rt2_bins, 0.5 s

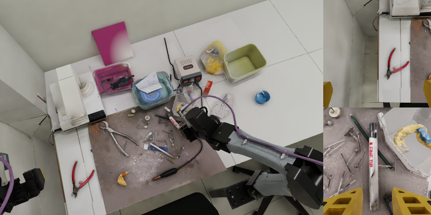R 317 -171 82, 53 19 -82, 29 -96 -4, 26. L 276 372 317, 50 1 -86, 0 -100 -2, 93. Camera 90 23 959, 36 -14 -92, -36 -93 0

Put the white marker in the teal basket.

0 129 131 124 127 127 129 184 128 128 128 128 128 128 0
